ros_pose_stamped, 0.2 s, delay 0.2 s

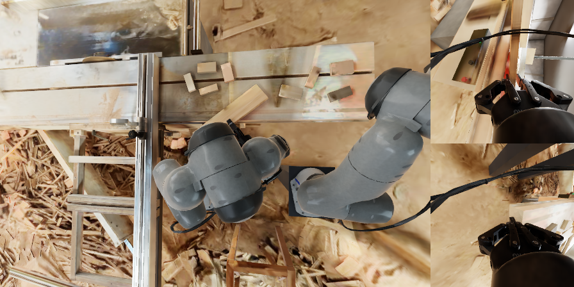R 331 -556 102, 0 46 -89, 0 89 46, 0. L 285 118 146, 75 57 -34, 27 20 94, 24. Camera 152 6 1148, 3 18 -98, 1 -98 -18
right_pose: {position: {x: 0.3308, y: -0.5558, z: 0.1020}, orientation: {x: 0.000, y: -0.971, z: -0.239, w: 0.001}}
right_gripper: {position: 0.0000}
left_pose: {position: {x: 0.2850, y: 0.1177, z: 0.1458}, orientation: {x: 0.364, y: 0.732, z: 0.516, w: 0.254}}
left_gripper: {position: 0.0245}

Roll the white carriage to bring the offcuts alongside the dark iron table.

right_gripper: {position: 0.0003}
left_pose: {position: {x: 0.2848, y: 0.1180, z: 0.1512}, orientation: {x: 0.365, y: 0.733, z: 0.515, w: 0.253}}
left_gripper: {position: 0.0000}
